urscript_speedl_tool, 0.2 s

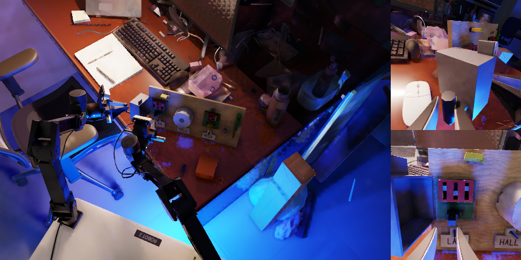R -181 1134 713, 27 13 95, 96 -2 -27, 26. L -289 1118 774, 94 18 29, 33 -27 -91, 20. Camera 1244, 0 86 51, 100 0 0

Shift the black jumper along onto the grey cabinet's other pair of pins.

speedl(in_tool([-0.008, -0.002, 0.024, -0.01, -0.01, 0.00]), a=5) # right
rq_move(181) # right
speedl(in_tool([0.000, 0.000, 0.000, 0.00, 0.00, 0.00]), a=5) # left
rq_move(199) # left
